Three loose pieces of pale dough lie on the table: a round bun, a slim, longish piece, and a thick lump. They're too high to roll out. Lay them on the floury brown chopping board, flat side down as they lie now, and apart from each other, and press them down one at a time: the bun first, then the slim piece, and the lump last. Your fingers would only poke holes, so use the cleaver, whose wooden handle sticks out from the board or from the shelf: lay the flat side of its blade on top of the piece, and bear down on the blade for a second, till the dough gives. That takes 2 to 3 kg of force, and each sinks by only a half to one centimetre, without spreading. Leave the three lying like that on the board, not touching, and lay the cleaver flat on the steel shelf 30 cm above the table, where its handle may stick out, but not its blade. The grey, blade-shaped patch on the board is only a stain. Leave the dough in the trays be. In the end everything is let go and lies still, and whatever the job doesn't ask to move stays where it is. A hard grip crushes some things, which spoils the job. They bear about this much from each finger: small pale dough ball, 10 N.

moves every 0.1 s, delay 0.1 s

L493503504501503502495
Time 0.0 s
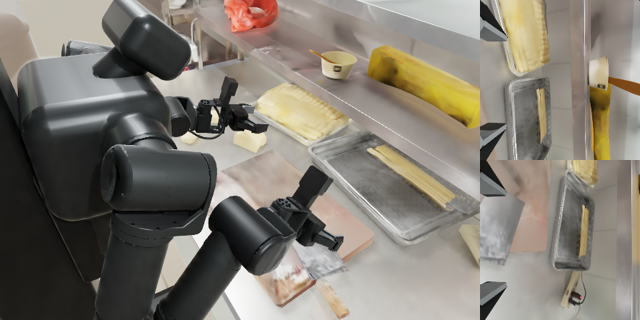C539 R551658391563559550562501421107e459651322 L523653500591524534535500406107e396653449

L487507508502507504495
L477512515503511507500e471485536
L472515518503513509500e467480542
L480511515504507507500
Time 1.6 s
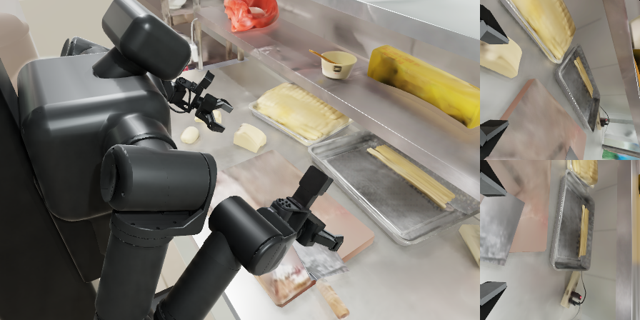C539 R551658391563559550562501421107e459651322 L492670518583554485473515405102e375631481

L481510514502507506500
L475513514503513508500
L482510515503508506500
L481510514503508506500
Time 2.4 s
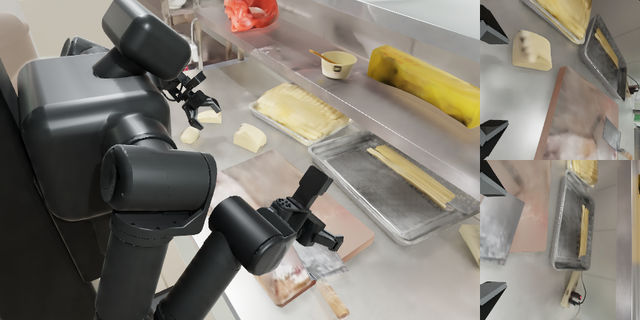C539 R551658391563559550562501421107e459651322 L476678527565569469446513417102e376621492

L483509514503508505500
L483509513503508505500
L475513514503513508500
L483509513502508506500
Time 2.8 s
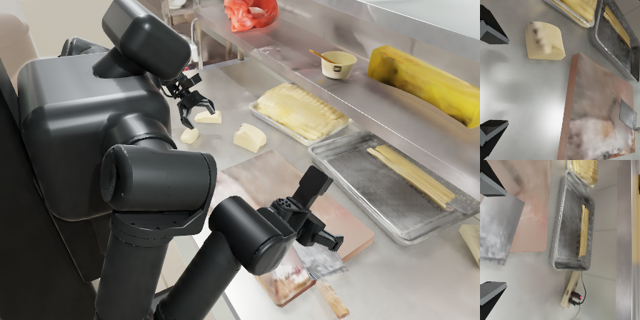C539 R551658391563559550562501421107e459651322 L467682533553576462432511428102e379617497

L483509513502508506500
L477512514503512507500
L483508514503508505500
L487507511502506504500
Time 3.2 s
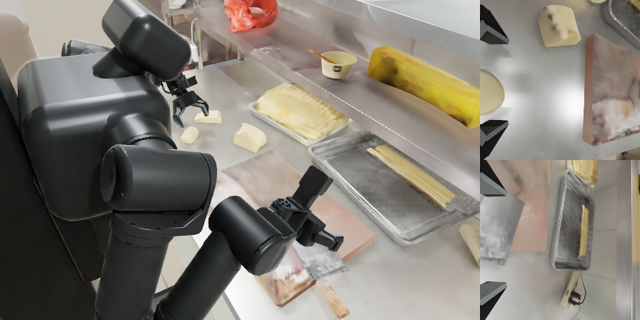C539 R551658391563559550562501421107e459651322 L459686538541581459423507437102e385615502

L486507510502507505500
L487507510502507505500
L490505509502506503500
L493503507501503502500
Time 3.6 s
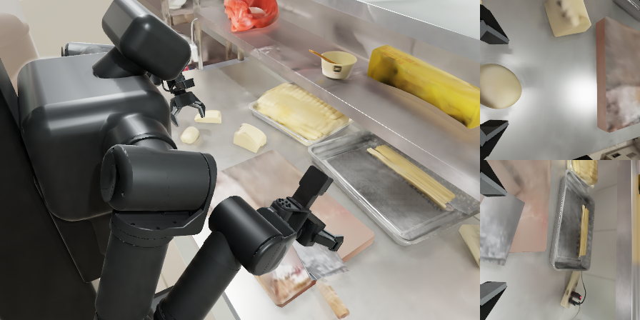C539 R551658391563559550562501421107e459651322 L454689541532585457416504446102e389616504

L494503505500502502500
L494503503500503502500
L495503503501503502500
L495503504501503502500
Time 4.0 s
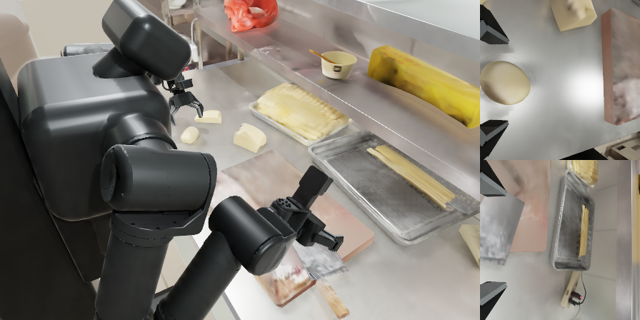C539 R551658391563559550562501421107e459651322 L451690543528586457414502449102e392616505

L494504503501503501500
L496503503500502501500
L498502501
hold
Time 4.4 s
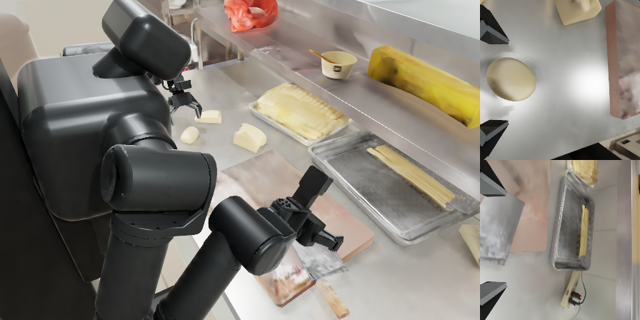C539 R551658391563559550562501421107e459651322 L449691544525587456413500451102e394617506

hold
hold
L501502500502504500500
L501503500503508500500
L502503500504512501500
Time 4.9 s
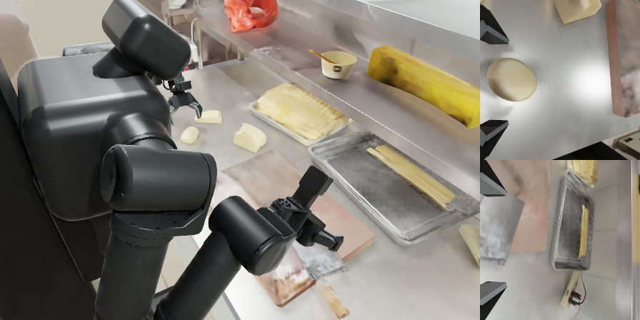C539 R551658391563559550562501421107e459651322 L449691544522588457410501457102e396617506

L502504501505514501500
L504505502505515501500
L504506502505516501500
L505506501506516501500e521497507
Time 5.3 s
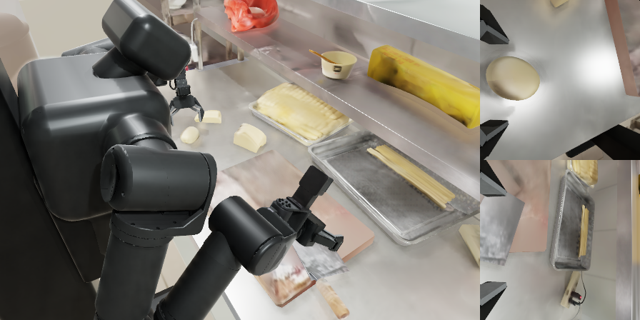C539 R551658391563559550562501421107e459651322 L449694545510591460402501479102e404619508

L505507501506515501500e519495506
L501518497504512501500
L502527492503508500500
L502520492501505500500
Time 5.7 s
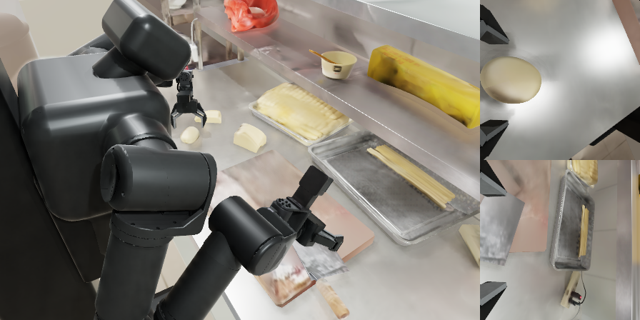C539 R551658391563559550562501421107e459651322 L450702543502594466400501497102e411619509

L501506497500502500495
L502500501500499500495
L501500501500499500494
L500500500500500500494
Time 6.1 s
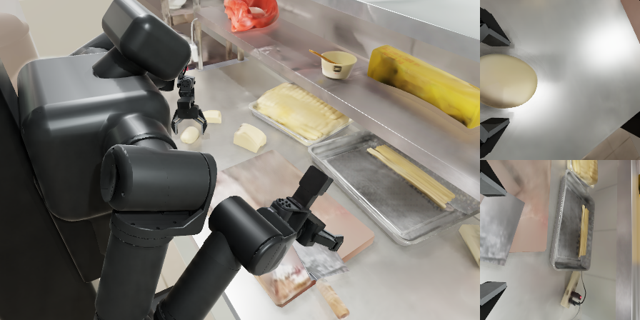C539 R551658391563559550562501421107e459651322 L451703543501594466400501498096e414620509

L500500500500500500494
L500500500500500500494
L500500500500500500494
L500500500500500500494
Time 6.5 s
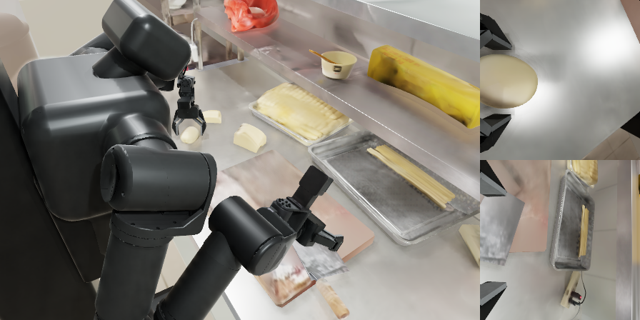C539 R551658391563559550562501421107e459651322 L451703543501594466400501498088e414620509

L500500500500500500494
L500500500500500500494
L500500500500500500494
L500500500500500500494
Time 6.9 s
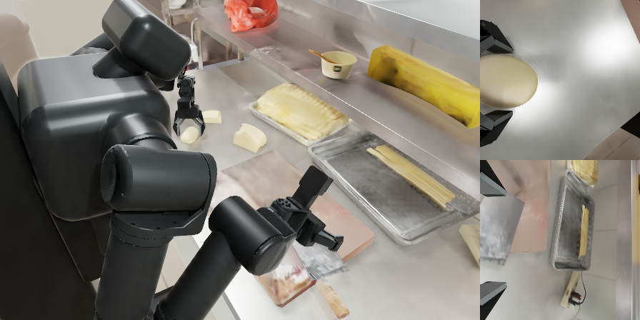C539 R551658391563559550562501421107e459651322 L451703543501594466400501498080e414620509

L500500500500500500494
L500500500500500500494
L500500500500500500494
L500500500500500500494
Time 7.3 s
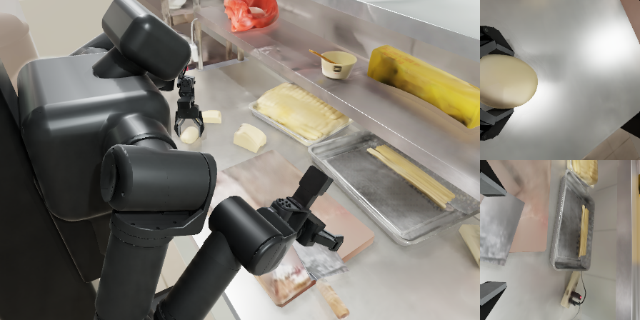C539 R551658391563559550562501421107e459651322 L451703543502594466400501498073e414620509

L500500500500500500495
hold
hold
hold
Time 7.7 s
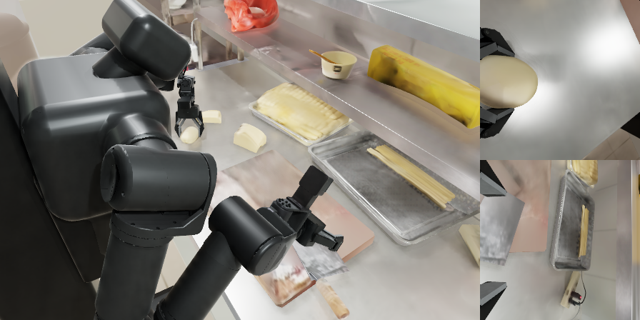C539 R551658391563559550562501421107e459651322 L451703543502594466400501498071e414620509

L500500499
L500499499
hold
L499498501
L499498501
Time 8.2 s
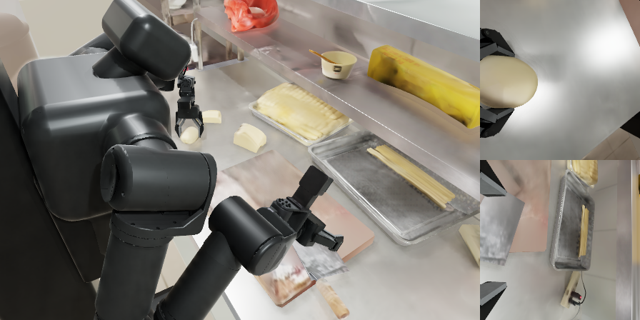C539 R551658391563559550562501421107e459651322 L451703542502594466400501498071e413620509

L500498501
L500487501
L500476501
L499471501
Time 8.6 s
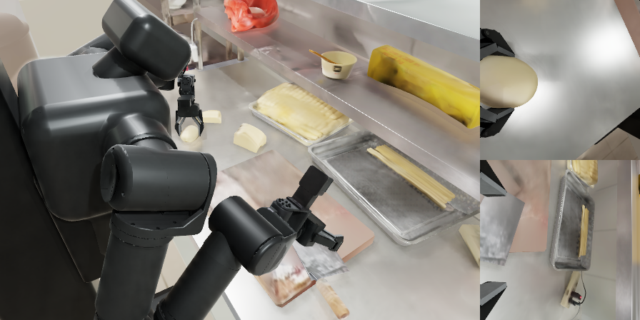C539 R551658391563559550562501421107e459651322 L451698543502594465400501497071e409619509

L499470500
L498482500
L498494500
hold
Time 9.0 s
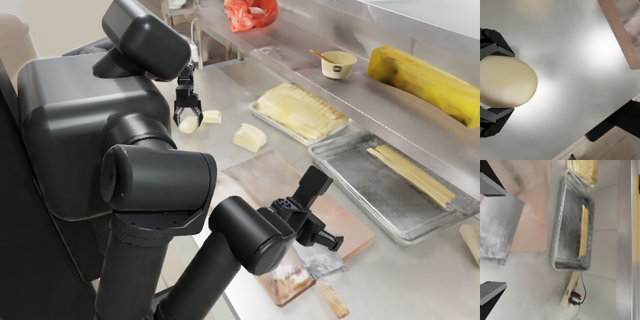C539 R551658391563559550562501421107e459651322 L451691542501594466400501498071e403615510

L501498500
L501498501
L501498501
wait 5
L505496488
L509492477
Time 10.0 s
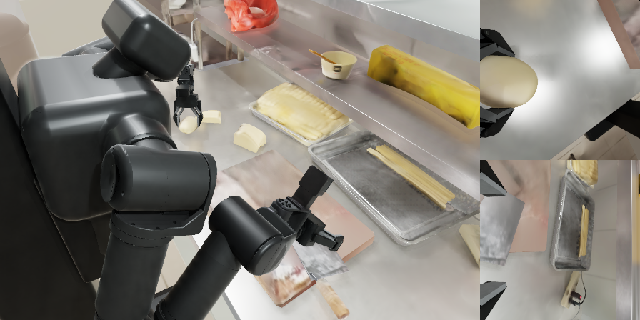C539 R551658391563559550562501421107e459651322 L452690541502594466400501497070e400613510

L509493468
L508496464500499501500
L509496463500498501500
L503498475
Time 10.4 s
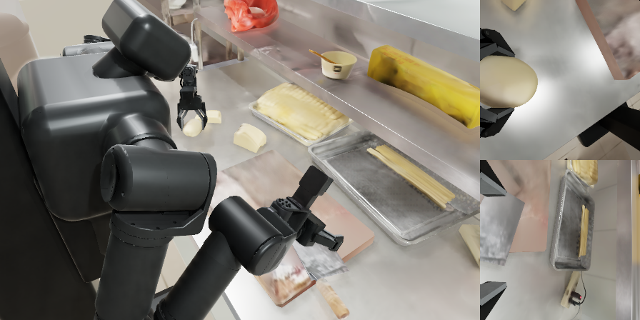C539 R551658391563559550562501421107e459651322 L457686529503594467400501494070e392607510

L505500475499499501500
L509500470499496500500
L511498463499496500500e495472506
L504500475e499478505
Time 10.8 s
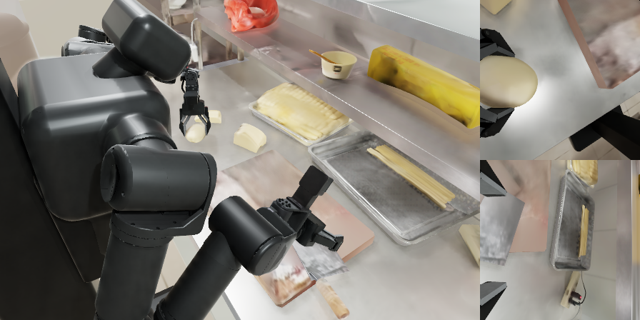C539 R551658391563559550562501421107e459651322 L462685517506594466401502488070e388600511

L503502475500498502500
L508503469500494501500
L511500463500494500500
L505501475500497501500
